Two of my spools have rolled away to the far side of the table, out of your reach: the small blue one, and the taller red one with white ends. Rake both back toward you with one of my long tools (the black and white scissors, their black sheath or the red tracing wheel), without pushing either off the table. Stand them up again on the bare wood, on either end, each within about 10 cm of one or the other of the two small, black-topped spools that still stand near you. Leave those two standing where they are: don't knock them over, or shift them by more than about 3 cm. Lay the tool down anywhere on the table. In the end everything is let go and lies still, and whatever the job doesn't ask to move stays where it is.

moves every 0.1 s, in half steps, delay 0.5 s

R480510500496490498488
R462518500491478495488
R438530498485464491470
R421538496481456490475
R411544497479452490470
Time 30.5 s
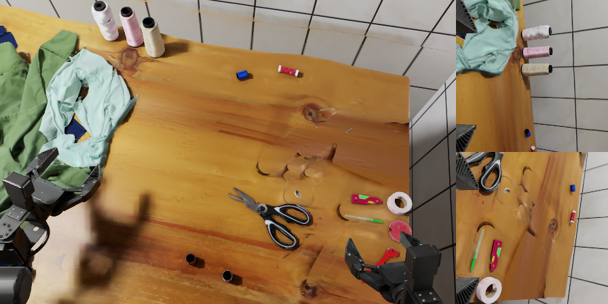C565 R580703304490558581599499513108e560690182 L417701351535526590593503463109e399691209

R409546495479450490481
R413542497479450490486
R415540498481450490493
R430532501485458489500
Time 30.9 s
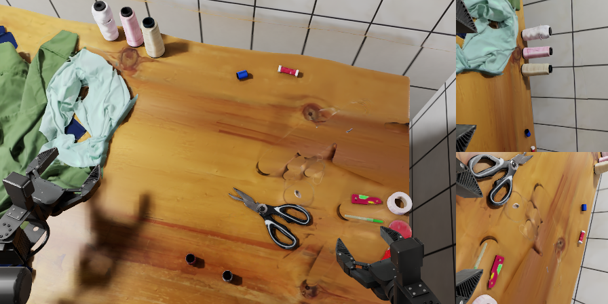C565 R574706304482563576596497526093e566688182 L417701351535526590593503463109e399691209

R440526500487466491500
R458518500491476495500
R472512501494484497500
R486506501496492498500e514488523
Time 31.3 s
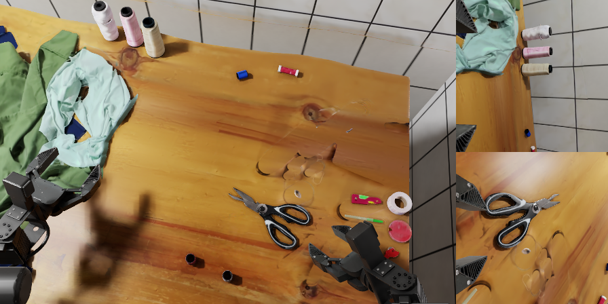C565 R556715303463574556582497558063e584681189 L417701351535526590593503463109e399691209

R496502500
hold
hold
hold
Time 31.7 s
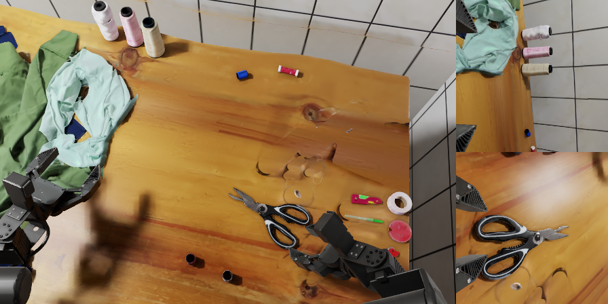C565 R543721303456581538565500576060e594676202 L417701351535526590593503463109e399691209

R492510505
R485520510
R477528510
R477530512
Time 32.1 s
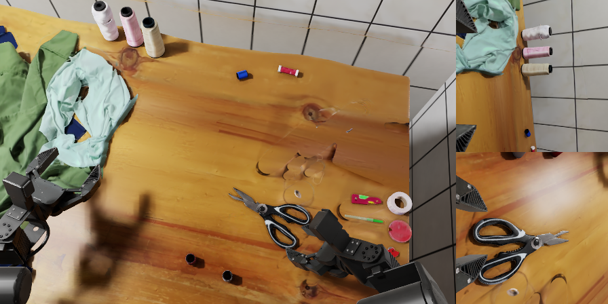C565 R542721303455582536563501578060e596675205 L417701351535526590593503463109e399691209

R479528512
R483524512
R487516509
R490510505
R494504505502500500465
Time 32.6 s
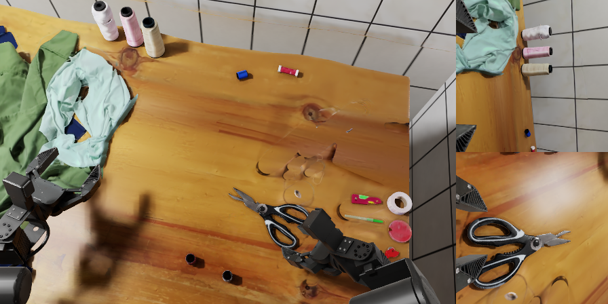C565 R539726305455582536563500578060e594677206 L417701351535526590593503463109e399691209

R496502502502500500465
R496502502500500500473
R496502500500500500483
R498502500500500500483
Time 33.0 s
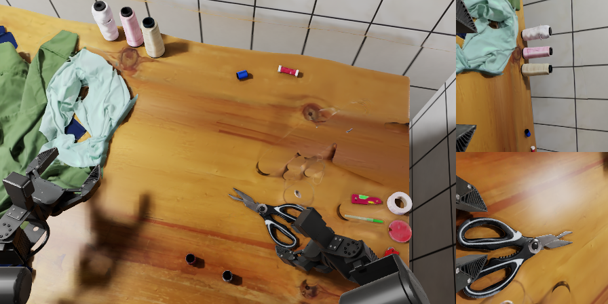C565 R537730306455582535563501578060e593679208 L417701351535526590593503463109e399691209

R498502498500500500483
hold
hold
hold
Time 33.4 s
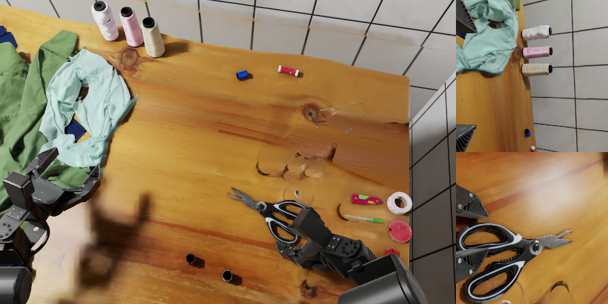C565 R536730307455582536563500578043e592679208 L417701351535526590593503463109e399691209

hold
R498502498500500500517
R500502498500500500517
R500502498500500500515
R502498504500500500506
R502496504
R500496504
hold
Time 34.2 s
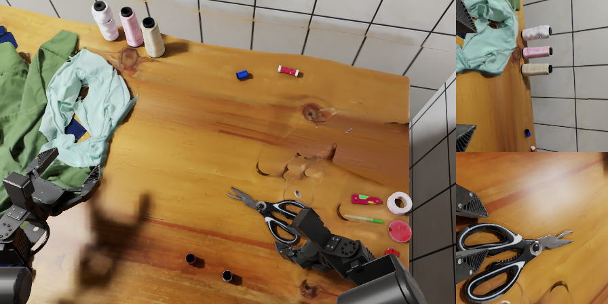C565 R536731307456582536563500578049e592679208 L417701351535526590593503463109e399691209

hold
hold
hold
hold
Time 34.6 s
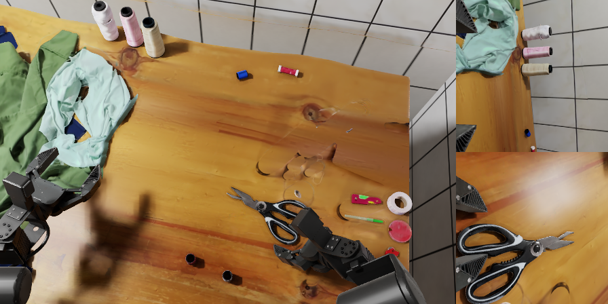C565 R536731307455582536563500578059e592679208 L417701351535526590593503463109e399691209

hold
R508488495
R513476493
R523464494502496500500
R528460495500492500500
R528466499500492498500
R525474506502492498500
R515486507
R513496505
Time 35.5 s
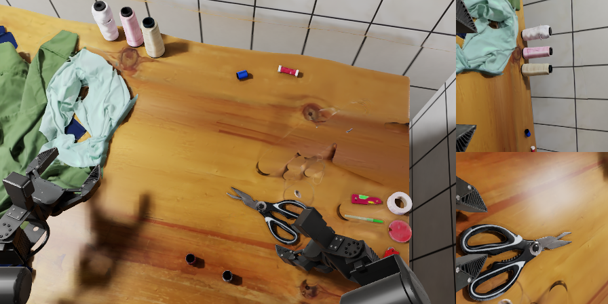C565 R537728306455582536563500578059e593679208 L417701351535526590593503463109e399691209

R504500502
hold
hold
hold
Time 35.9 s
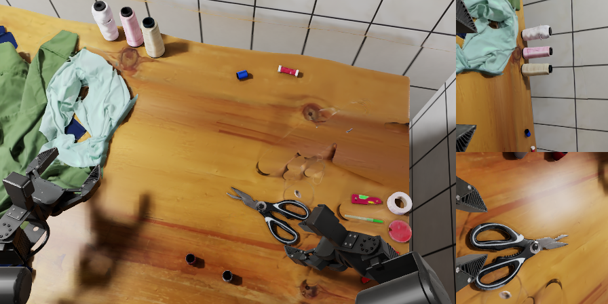C565 R541722305453582533557500582059e598674208 L417701351535526590593503463109e399691209

R496512504
R489522509
R481530512
R477530514
R481528512
R483522512
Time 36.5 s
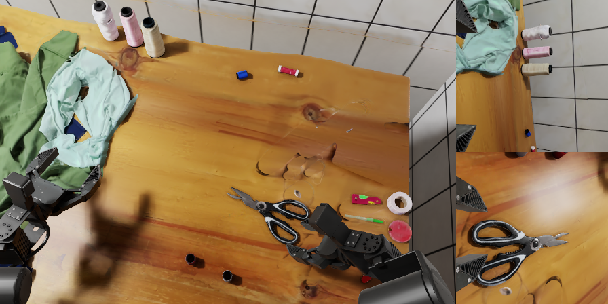C565 R542721306453582533557500582059e598673208 L417701351535526590593503463109e399691209

R489516509
R491510507
R494506505500500500466
R496502504502500500466
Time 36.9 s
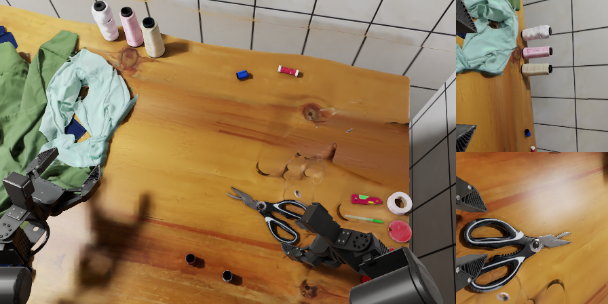C565 R539727308453582533557500582059e596675210 L417701351535526590593503463109e399691209

R498500504502500500474
R498500502500500500483
R498500500500500500483
R498500500500500500483
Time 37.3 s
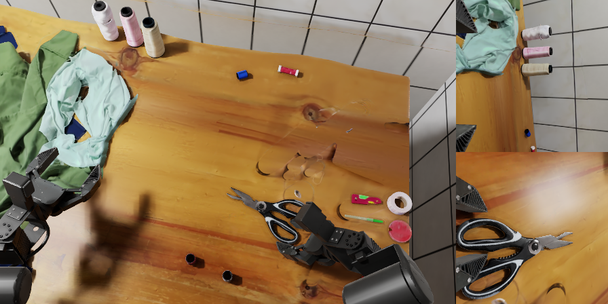C565 R537731309453582532557500582056e595677211 L417701351535526590593503463109e399691209

hold
hold
R498500500500500500517
R498500500500500500517
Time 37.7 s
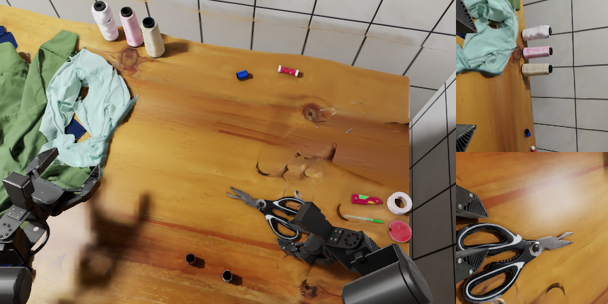C565 R537731309453582533557500582043e595677211 L417701351535526590593503463109e399691209

R500500500500500500515
R502500502500500500506
hold
hold
hold
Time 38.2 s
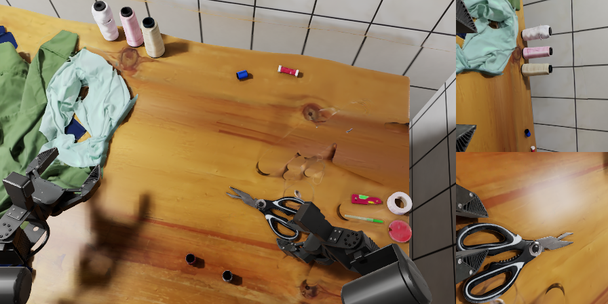C565 R537731309453582533557500582044e594677211 L417701351535526590593503463109e399691209

hold
hold
hold
hold
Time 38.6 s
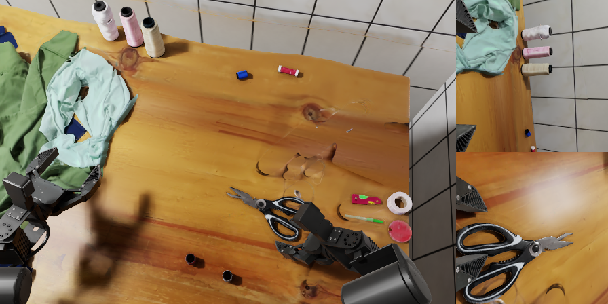C565 R537731309453582533557500582059e594677211 L417701351535526590593503463109e399691209

hold
R506486495
R513474493
R521466492500496500500
R525464491500494500500
R526466497502494500500
R522474500500494500500
R514490499
R508498501500498498500
hold
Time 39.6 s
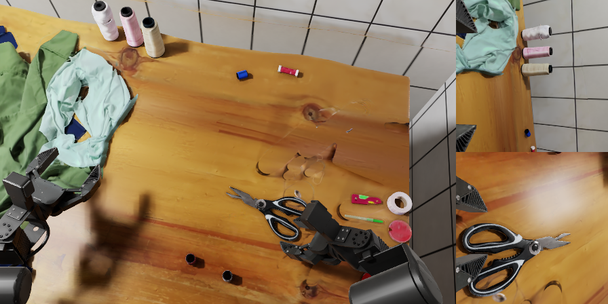C565 R539727308452582532556501583059e596675211 L417701351535526590593503463109e399691209

hold
hold
hold
R492512505
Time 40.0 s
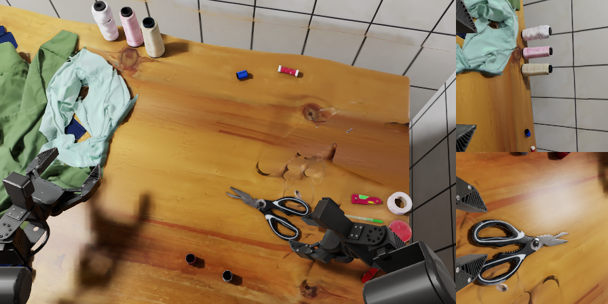C565 R543721308451582530553500585059e600671211 L417701351535526590593503463109e399691209

R487522507
R479530510
R477532512
R479528510
R481522510
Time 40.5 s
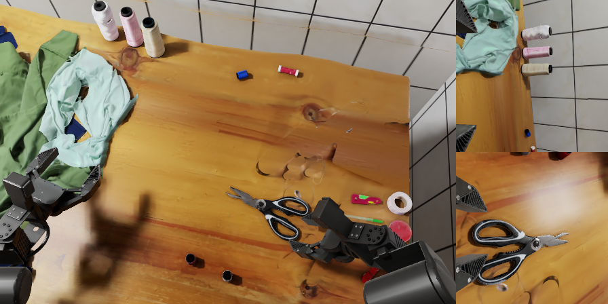C565 R543721308451582530552500585059e600671211 L417701351535526590593503463109e399691209

R487516507
R490512503
R494512499498500502466
R496512496498500502466
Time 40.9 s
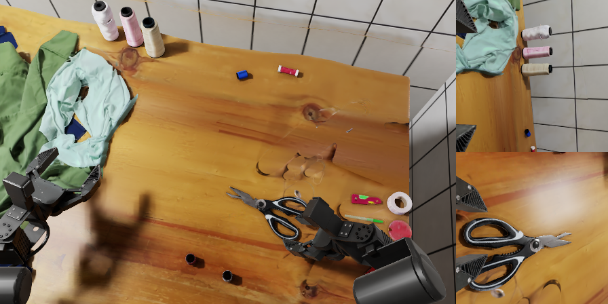C565 R540727310452582530552500585059e598673213 L417701351535526590593503463109e399691209

R501516494498502500473
R507514493498504498488
R507514491496502498489
R507512489496504498491
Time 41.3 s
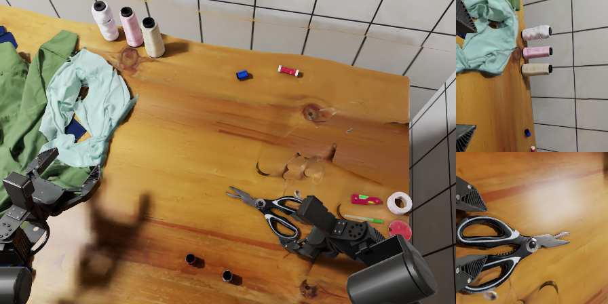C565 R538729312451582531552499586057e596675214 L417701351535526590593503463109e399691209

R509512491
R509512491
R509512493
R507512493
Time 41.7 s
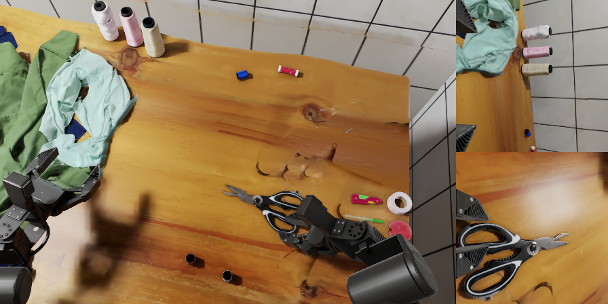C565 R536728313449581531551499586032e596675214 L417701351535526590593503463109e399691209

R507512493
R507512493
R507512493
R507512493
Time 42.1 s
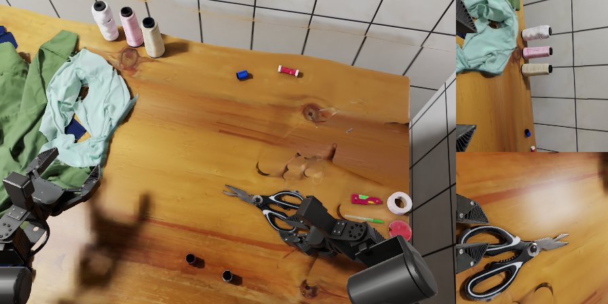C565 R536728312450581531551499586027e596675214 L417701351535526590593503463109e399691209

R507512493
R507512493
R507512493
R513498491
R519486488498500498500
R521470494500496498518
R522462500500492500518
R521468508500492500530
R521478512500494498520
R513490509500496498513
R505498506500498500505
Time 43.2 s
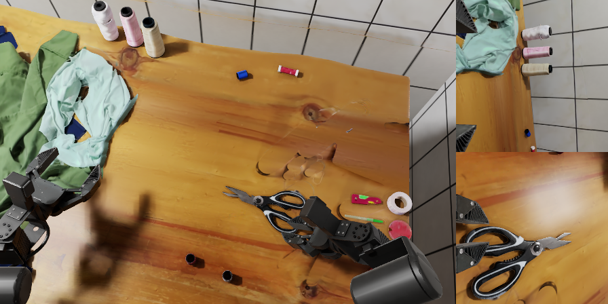C565 R538727311450582530552500586026e597674213 L417701351535526590593503463109e399691209

hold
hold
hold
hold
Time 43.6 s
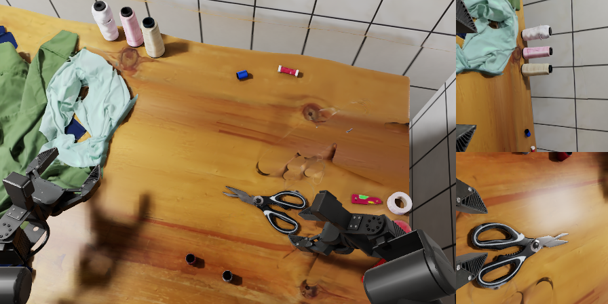C565 R542721311449582527547500588057e601670215 L417701351535526590593503463109e399691209

R492512503
R487522507500498500500
R483530510
R481532512500496500500
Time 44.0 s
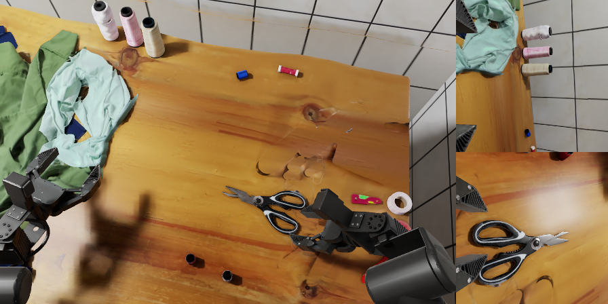C565 R543721312449582526546500589059e601670216 L417701351535526590593503463109e399691209

R481530510
R485524510
R491516507
R492512505
R496506504502500500466
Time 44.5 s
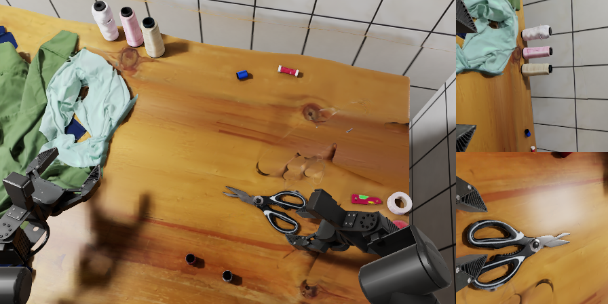C565 R540725313449582525545500589059e599671217 L417701351535526590593503463109e399691209

R498502502502500500466
R500502500500502500474
R500504500500502498484
R500504500500502498484
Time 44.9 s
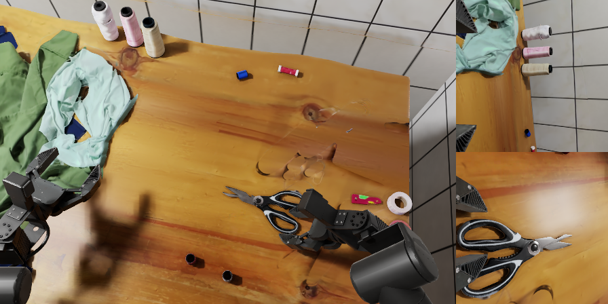C565 R538730314448582525544501590059e598673219 L417701351535526590593503463109e399691209

R502504500500500500484
hold
R502504498
R502502498
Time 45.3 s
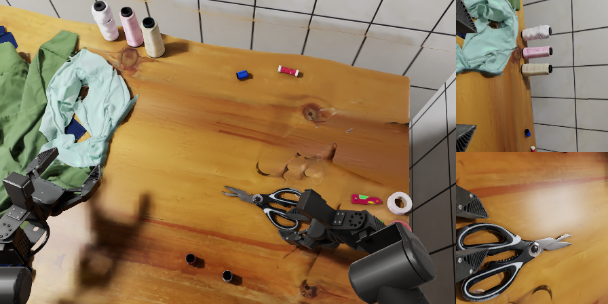C565 R537730315448582525544500590042e597674219 L417701351535526590593503463109e399691209

R502502498
R502502498
hold
hold
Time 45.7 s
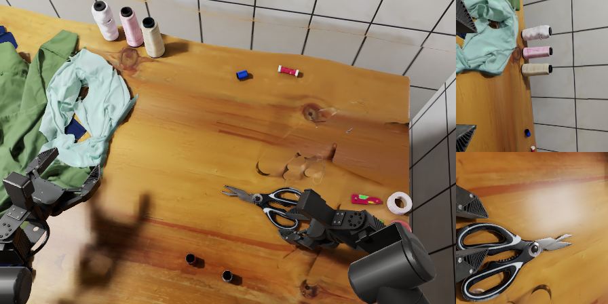C565 R537730315448582526544500590042e597674219 L417701351535526590593503463109e399691209

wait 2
R500502498498500500518
R500502498498500500518
R500500500500500500515
R498496504502500500506
R498496504
R498494504
R498496504
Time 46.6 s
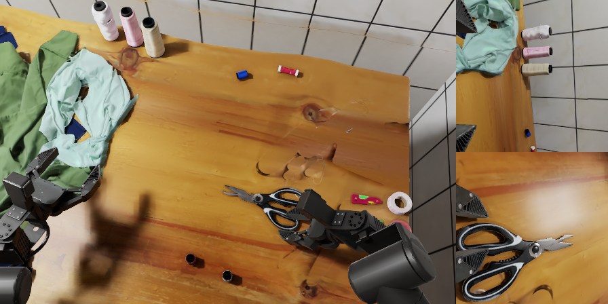C565 R537730315448582525544500590044e597674219 L417701351535526590593503463109e399691209

hold
hold
hold
hold
hold
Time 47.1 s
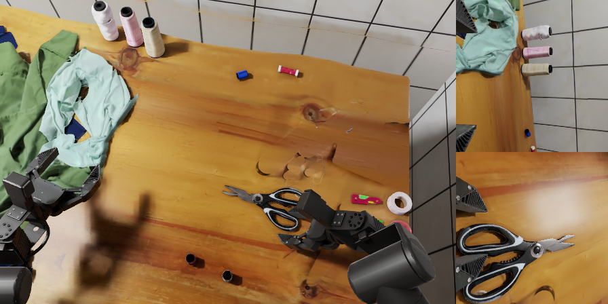C565 R537731315449582525544500590059e597674219 L417701351535526590593503463109e399691209

R506488495
R513476493
R523464494500496500500
R530460495
R526466501502496500500
R522474504502496500500
R514490501
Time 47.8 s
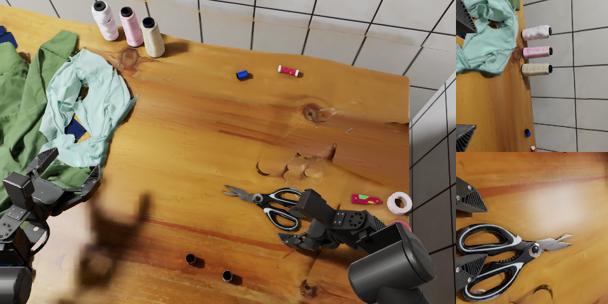C565 R537730315449582525544500590059e597674219 L417701351535526590593503463109e399691209

R510498503
hold
hold
hold
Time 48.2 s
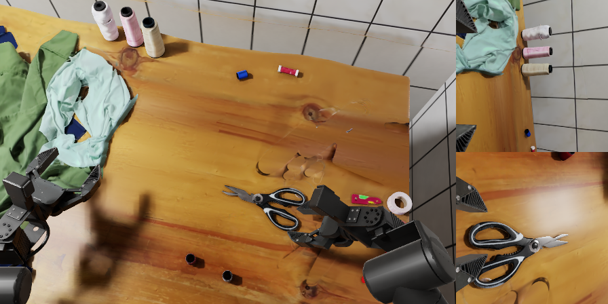C565 R542723314448582524542500591059e601670218 L417701351535526590593503463109e399691209

hold
R494510503
R486520505
R477530508
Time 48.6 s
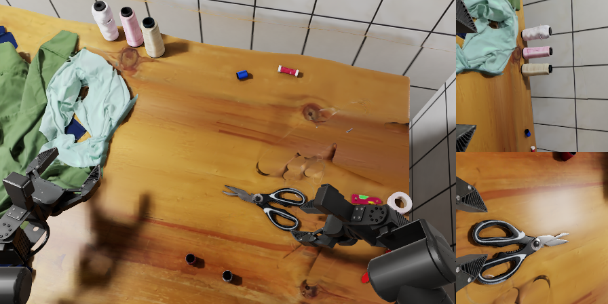C565 R543722314448582524541500591059e601669218 L417701351535526590593503463109e399691209

R475534509498498500500
R477530508
R481524508
R486516505
R490514503
R494512499500500500467
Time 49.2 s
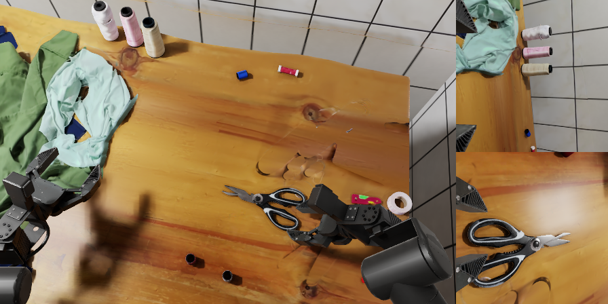C565 R542725315448582524541500591059e600670219 L417701351535526590593503463109e399691209

R495512494498500500466
R499516494498502498473
R503520494498502498488
R505518493
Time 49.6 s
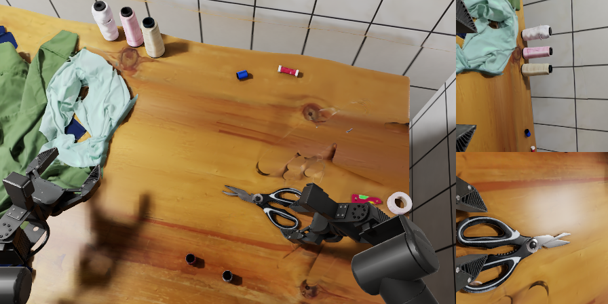C565 R538729317447582523540500591059e598673222 L417701351535526590593503463109e399691209

R505516489
R505514491
R505514491
R505516491
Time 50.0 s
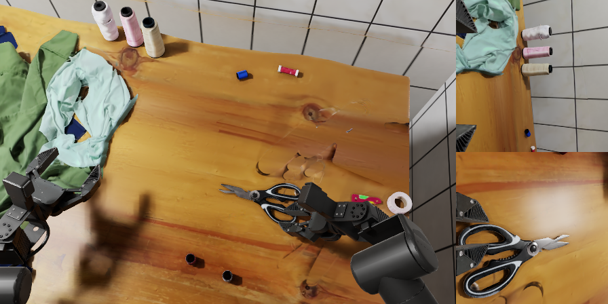C565 R537728318446581523539500592030e597673222 L417701351535526590593503463109e399691209

R505516491
R505516491
R505516491
R505514491
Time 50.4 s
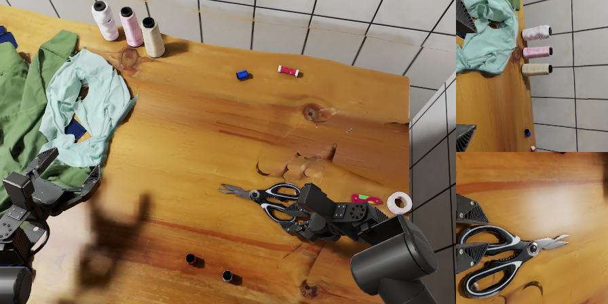C565 R537728318446581524539499592027e598673222 L417701351535526590593503463109e399691209

R505516491
R505516491
R505514491
R505516491
R511502491
R517488488
R523474494498498498518
R524464502500492500518
R523468510500492500529
R522478514500494498520
R511492511500496498514
R507502505500498498505
R502504500
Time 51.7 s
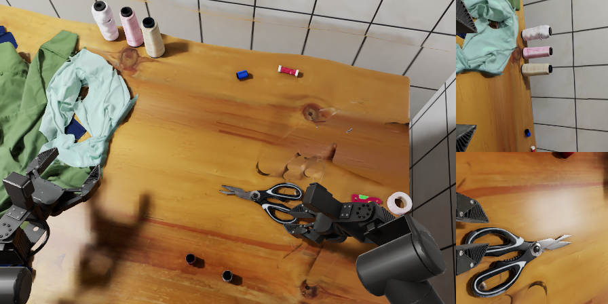C565 R539726316447582522539501592030e599671221 L417701351535526590593503463109e399691209

hold
hold
hold
R494512503500498500500
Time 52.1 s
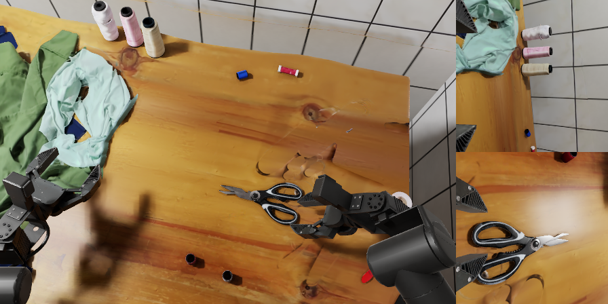C565 R543721318446582519535500594058e601668224 L417701351535526590593503463109e399691209

R486522505
R479530506500496502500
R477532508
R481530508
R481524506
R486516503
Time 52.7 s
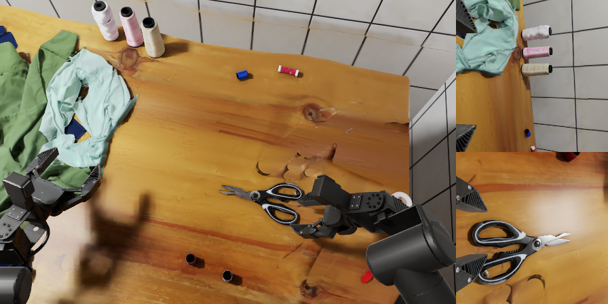C565 R543722318447582519534500594059e601668224 L417701351535526590593503463109e399691209

R490514501
R494514499498500500466
R496514496498500500466
R495514492496500498473
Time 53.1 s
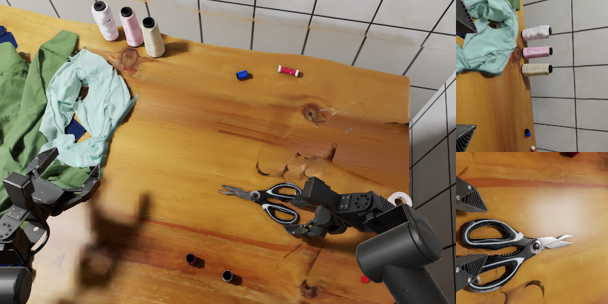C565 R539728320446582518532500595059e598671226 L417701351535526590593503463109e399691209

R501516490496502498487
R501514490496502498488
R501514488496502500488
R501514490
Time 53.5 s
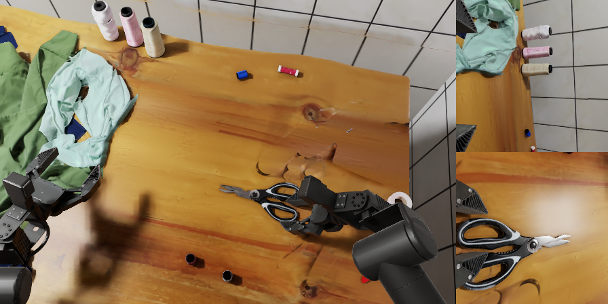C565 R537728322445581519532499595046e597672227 L417701351535526590593503463109e399691209

R501514490
R501514490
R501514490
R501514490
